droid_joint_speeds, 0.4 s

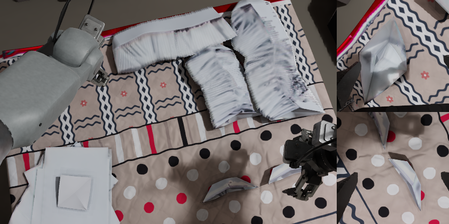R joints 85 26 -161 125 65 -19 -12, 291 -272 118, 14 27 -95, 88 -48 0, 100. L joints -31 -80 102 -60 -106 42 -9, 679 91 85, 36 6 -93, -66 -69 -30, 99. Camera 150 42 1137, 32 -11 -94, -32 -95 0

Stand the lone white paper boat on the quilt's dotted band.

[-0.01, -0.03, 0.02, 0.00, -0.02, -0.03, -0.01, 0.00, -0.03, -0.11, 0.26, 0.13, -0.13, -0.07, 0.10, 0.00]
